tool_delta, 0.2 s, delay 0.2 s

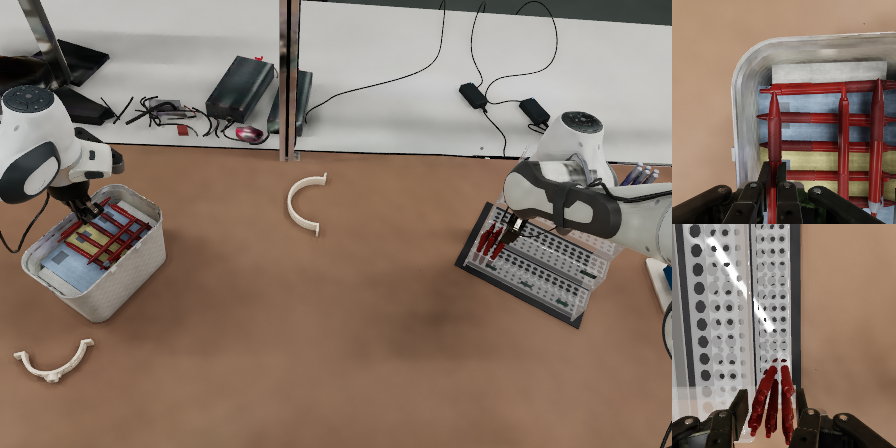R 478 934 650, 1 100 0, -50 0 -87, 44. L -446 923 627, -7 100 7, 84 10 -53, 9. Camera 1097, 7 82 57, 100 -9 0

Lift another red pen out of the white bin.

R499500479500500500499 L511536439493501483491
